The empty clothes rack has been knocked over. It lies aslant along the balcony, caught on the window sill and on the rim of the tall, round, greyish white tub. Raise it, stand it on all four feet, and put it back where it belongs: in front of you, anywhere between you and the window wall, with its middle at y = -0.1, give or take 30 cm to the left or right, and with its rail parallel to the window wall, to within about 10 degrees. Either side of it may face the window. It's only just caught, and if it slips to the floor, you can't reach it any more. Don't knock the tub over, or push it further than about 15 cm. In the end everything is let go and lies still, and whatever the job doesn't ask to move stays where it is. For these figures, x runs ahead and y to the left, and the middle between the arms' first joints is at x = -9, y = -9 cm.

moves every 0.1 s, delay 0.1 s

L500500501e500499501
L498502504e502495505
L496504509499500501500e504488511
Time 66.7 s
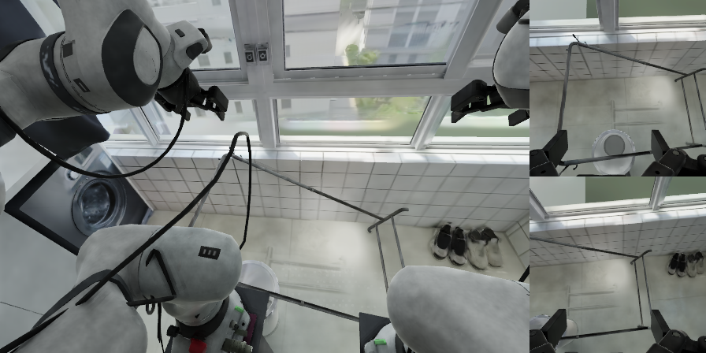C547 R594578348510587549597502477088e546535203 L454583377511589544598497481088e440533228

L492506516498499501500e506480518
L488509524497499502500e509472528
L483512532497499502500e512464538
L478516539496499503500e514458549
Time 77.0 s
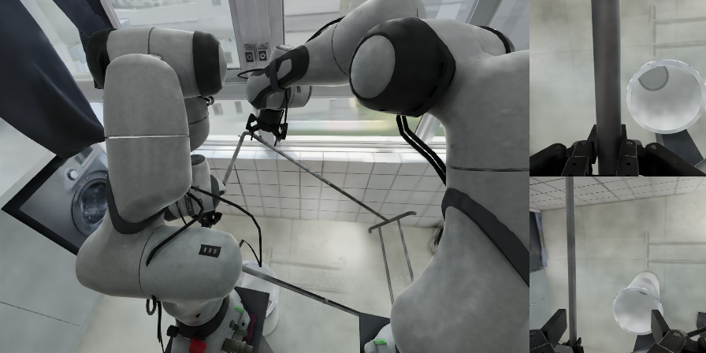C547 R480651430470595502594530483088e550541330 L420705374484599494597514481024e453537352

R486511506495498503500 L554457491498498499490
R488508505496498503500 L548462492
R488507505496498503500 L551462492500498498490
R489507504496498503500 L553461492500497497490
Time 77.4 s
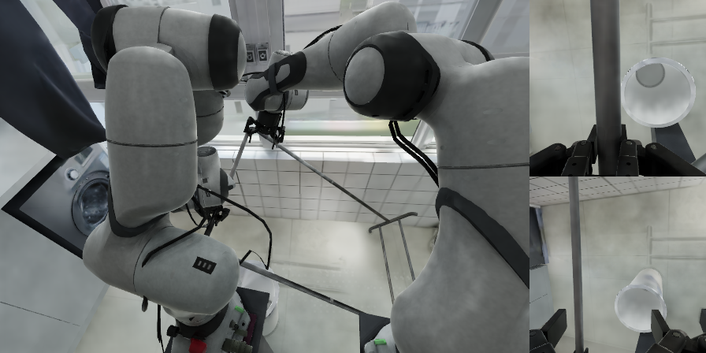C547 R478655431469595499594531482088e549546333 L429697373483598493597516480024e463530344

R489507504496498503500 L556459491500497497490
R490505503497498503500 L550465492500497497490
R491504503497498503500 L552465492501497496490
R492503502497498503500 L550466492501497496490
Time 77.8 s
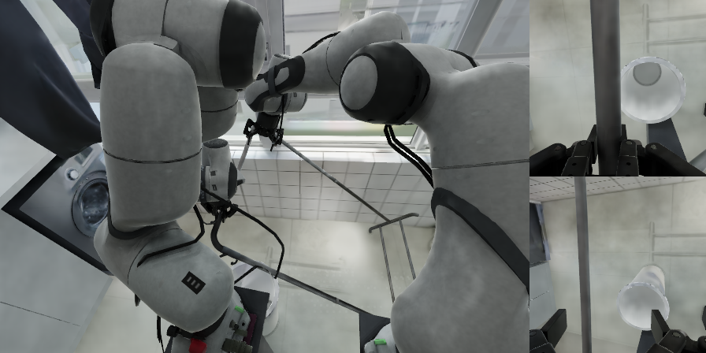C547 R476658431467594497593532482088e548549335 L438690372481598493597517480024e470524334

R492502502497498503500 L549468492500498496490
R493501501498498502500 L547470492500498496490
R493501501498499502500 L543473493501498495490
R494500501 L536478494501498495490
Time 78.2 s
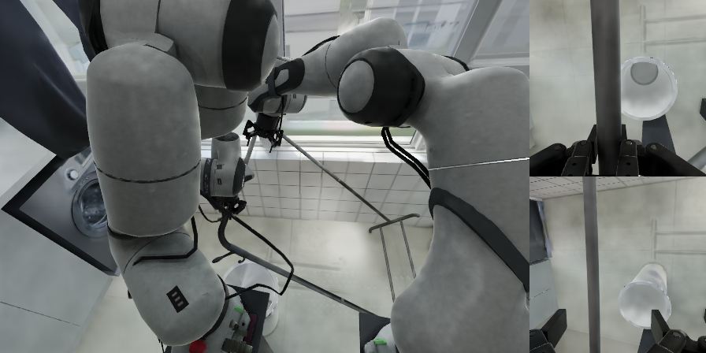C547 R475660431466594495593532482088e548551336 L446684371480598492596518481024e474520326

R494499501 L533481495501498495490
R494499501498499502500 L531483495500497495490
R495499500498498502500 L530484495500497495490
R495499500498498502500 L529484495500497495490
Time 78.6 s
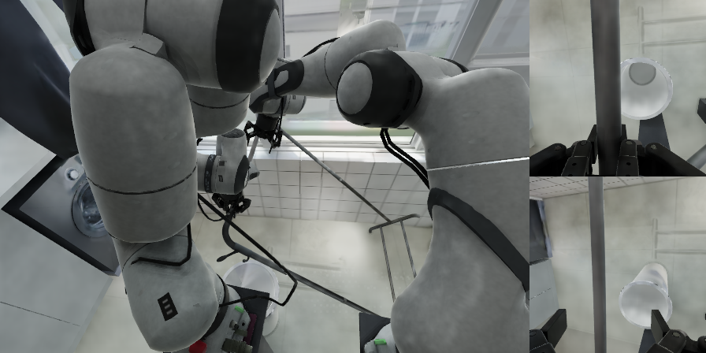C547 R475660431466594495593533482088e548552336 L449682370480598493596518481024e474518322

R495500500498498502500 L529484495500497495490
R495500500498499502500 L529484495500497495490
R495499500498499502500 L528485495501498495490
R495498500 L526487496501498495490
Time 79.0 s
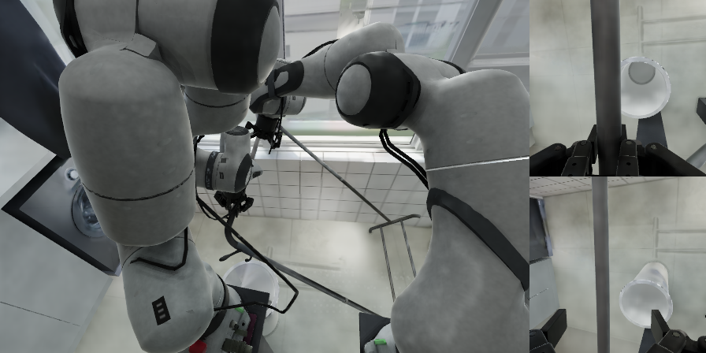C547 R474661431465594494593533482088e548553336 L452680370480598493596519481024e474516319

R496497501 L523489496501498494490
R496496501 L521490496500498494490
R496496500 L520491496500498494490
R497497501 L520491496500498494490
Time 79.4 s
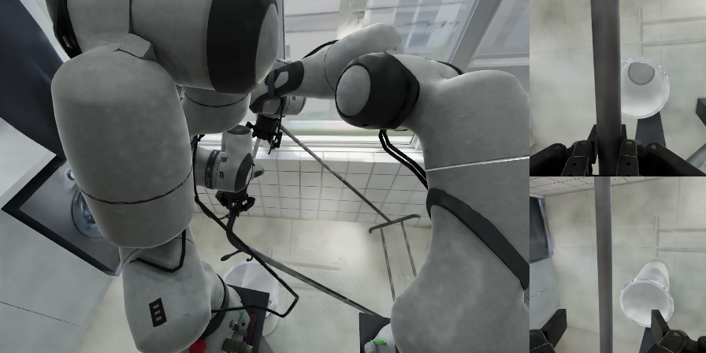C547 R474661431465593493592534482088e548553337 L453679370480598493596519481024e474516318

R498499500 L520491496500498495490
L520491496500498495490
L520491496500498495490
L519491497500498495490
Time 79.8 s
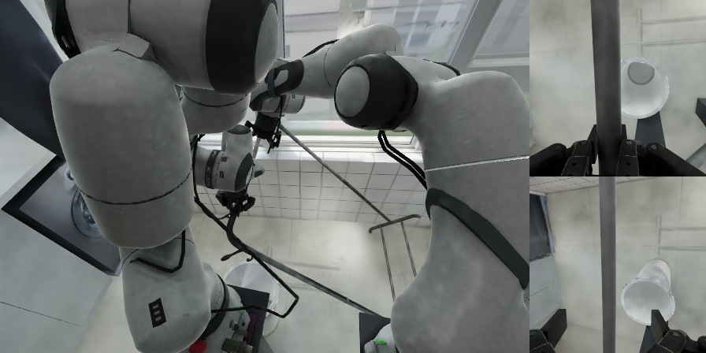C547 R473661431464593492592534482088e548554337 L453679370480598493596518481024e473515318

L518492497500498495490
L517493497500498495490
L516494497500498496490
L514495497500498496490
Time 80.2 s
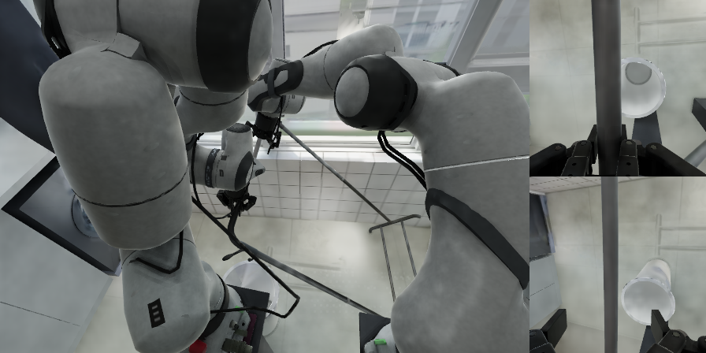C547 R473661431464593492592534482088e548554337 L455678369482598493597517481024e472515317

L513495498500498497490
L512496498500499497490
L512496498501499497490
L511496498501499497490
R495513500 L509494498501499497490
R489527501 L507493498
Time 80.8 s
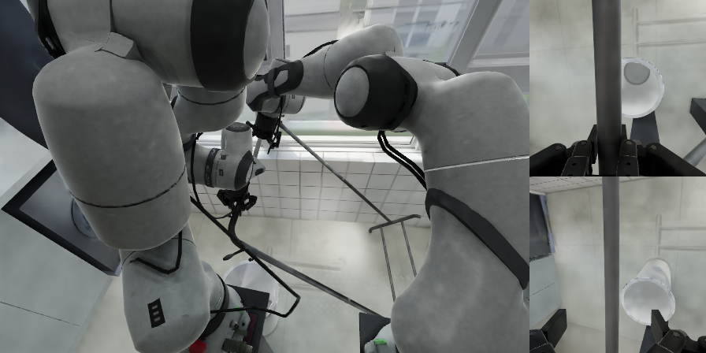C547 R473661431464593492592534482088e547555337 L455678369482598492597516482024e471514316

R484540502 L505491499
R481549504 L504492499
R481552507 L502493499
R485543508 L500494499
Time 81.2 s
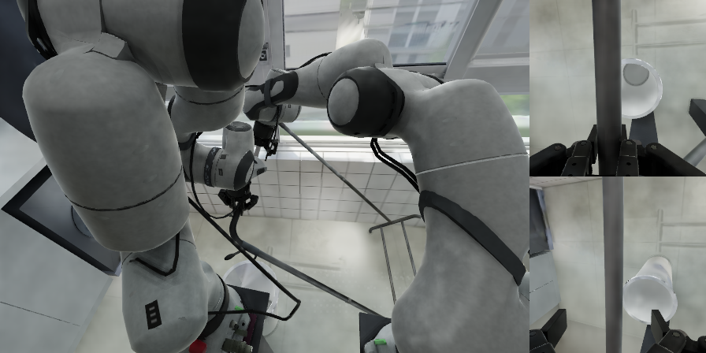C547 R468672429464593490592534482088e545561339 L457677369483598493597516481024e470513315

R488535509503501499478 L499495499
R491527510503501499478 L499495499
R494519511503501499481 L498496499
R496514510503501499491 L498496499
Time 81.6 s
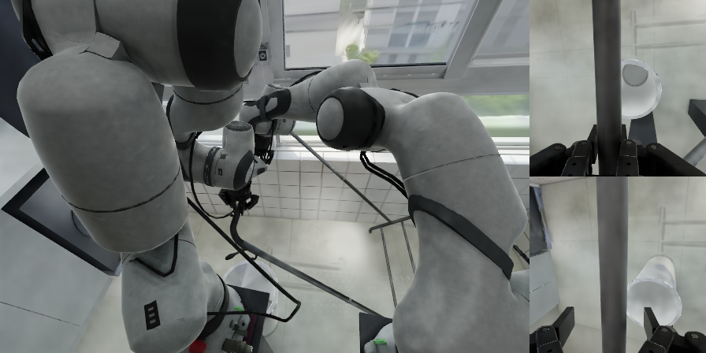C547 R465682429463592489592535482066e542568341 L457676369483598494597515481024e469513314

R499509510503501499460 L497497499
R501506509503501499460 L496498499
R502504508503500498460 L496499499
R502504507503500498460 L496499499
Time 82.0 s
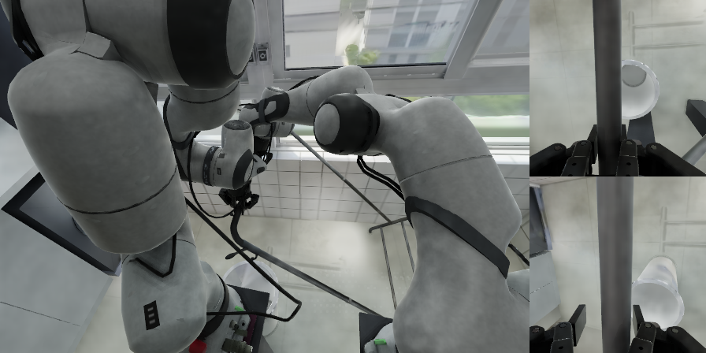C547 R464683429463592490592535482044e541571341 L458676369485599494597514482024e468513314

R502504506503500498460 L496499499
R501504506503500499466 L496499500
R498502505503500499475
R498502505503500499477
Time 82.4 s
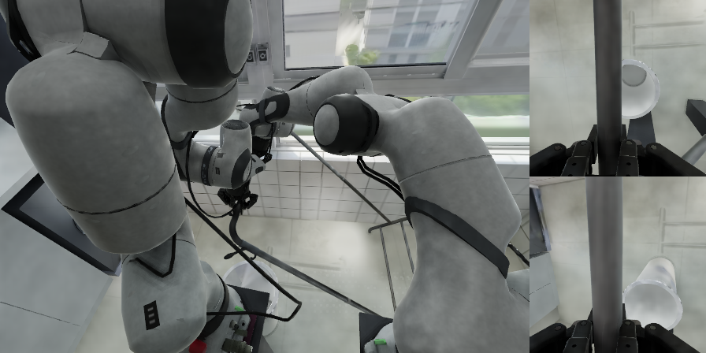C547 R465683430464593490592534482023e541571341 L456675369485599494597514482024e468512314

R499502505503500499477
R499502505502500499477
R500502505
R500502505
R500502505
R500502505
R500502505 L502500499499499500538
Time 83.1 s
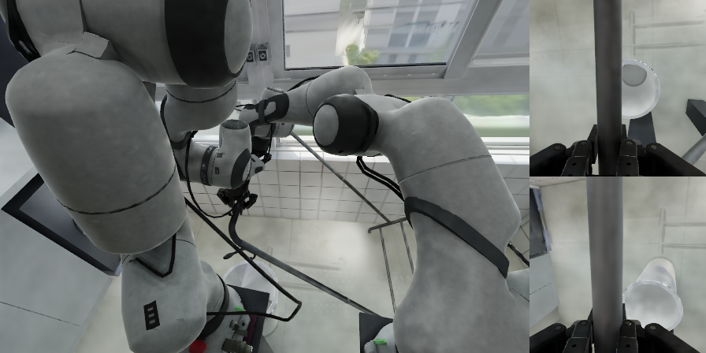C547 R464683430464593490592534482023e540571341 L456675369485599493597514482024e467512314

R500502505 L502500499499499500538
R500502505 L502500499499499500538
R502501504 L502501501500500500530
R505498504 L500502502501500501521
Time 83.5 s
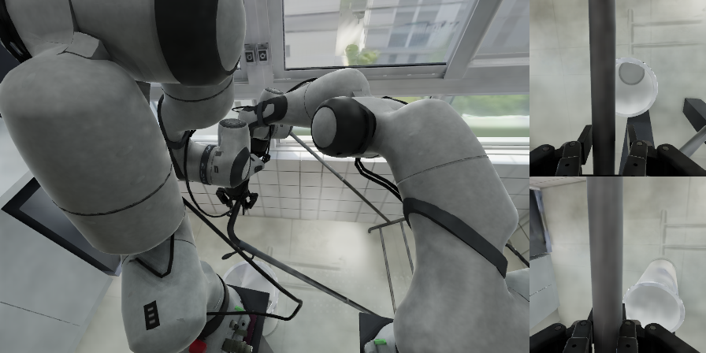C547 R462685430464593491592535482023e540572341 L457675369486599492598512483049e466512313

R508497503 L499503501500501502512
R508497503 L499503501
R508497503 L499503501
R508497503 L498503501
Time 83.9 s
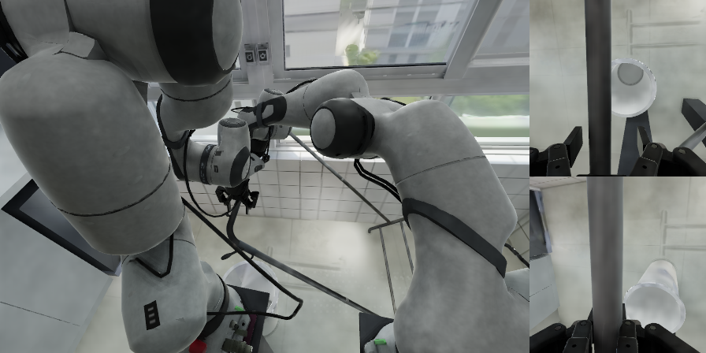C547 R462685430464593492592535482023e539572341 L457675369486599492598512483062e466512313

R508497503 L497503501
R508497503 L497502502
R508497503 L498501503
R508497503 L499501503
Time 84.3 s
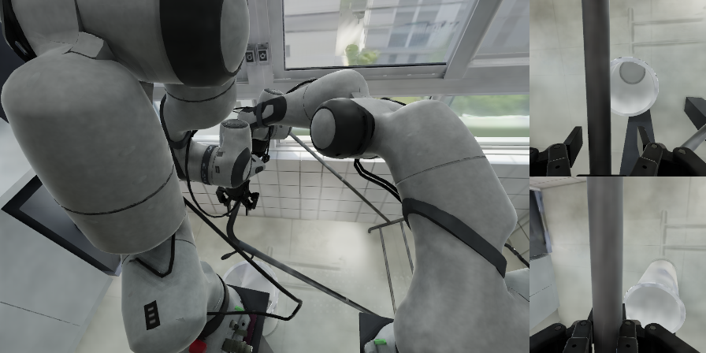C547 R462685430464593492592535482023e539572341 L457675368485599492597514482062e467512314

R508497503
R508497503 L500485502501499500526
R508497503 L501470503501500499526
R508497503 L503456503500500499524e382484468
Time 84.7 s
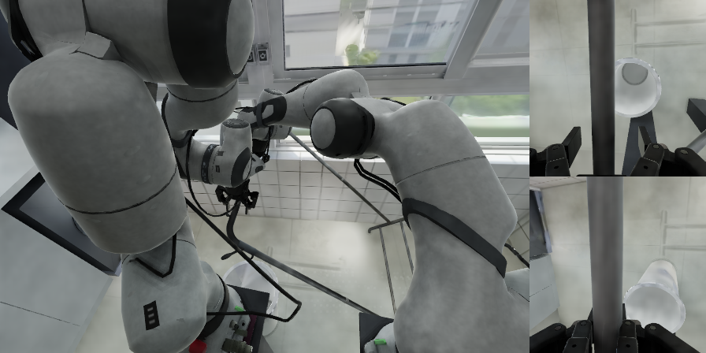C547 R462685430464593492592535482023e539572341 L455674370482598493597516482068e466512313

R508497503 L509461498499499496515e382487471
R508497503 L499465499498499486506e368496467
R508497503 L487471502499499478500
R508497503 L485480500498499477500
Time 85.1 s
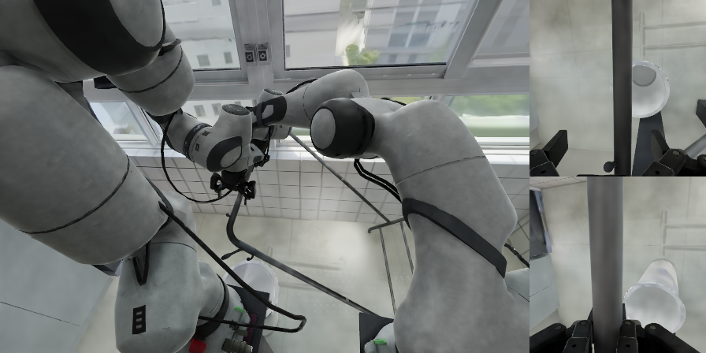C547 R462685430464593492592535482023e539572341 L451664374483598494597516482088e443509306

R508497503 L479488500498500476500
R508497503 L476494502499503476500
R508497503 L475497504499504478500
R508492503501500500490 L471500506499504480500
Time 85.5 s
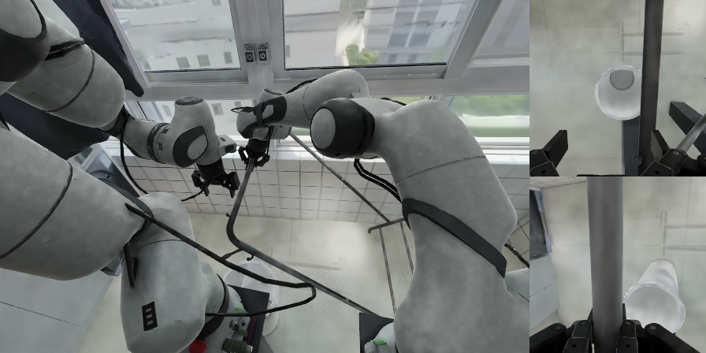C547 R462685430464593492592535482023e539572341 L440661376503600494599496484088e421512299

R508488503 L470501507499504481500
R508484502501500501490 L469502509499504481500
R509483502 L481503507499504485500e458524491
R509474501501500503490 L481504508499504486500e462524495
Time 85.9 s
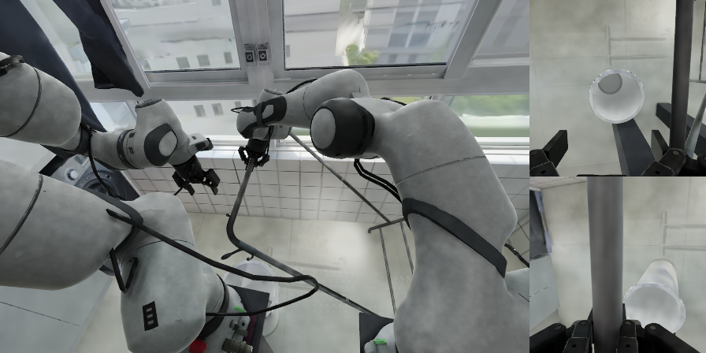C547 R463684430464593492592535482023e540572341 L427660379517598495597483484088e408517294

R509466500501500504490 L479505509498504487500
R507458497501499506490 L472506511498504488500
R504460495501499506490 L479506510498504490500
R501452491501498507490 L478507511499504491500
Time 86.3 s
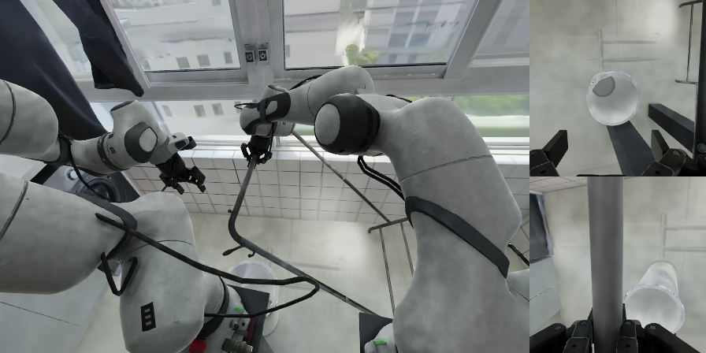C547 R466682432463592493592536481023e542570341 L418660381523597494596476483088e401522292

R497445489502498509490 L476508511499504491500
R493437487502498510490 L470509513499504491500
R491426485502498512490 L469509513499503492500
R485431485502497511490 L482509510499503493500e479521508
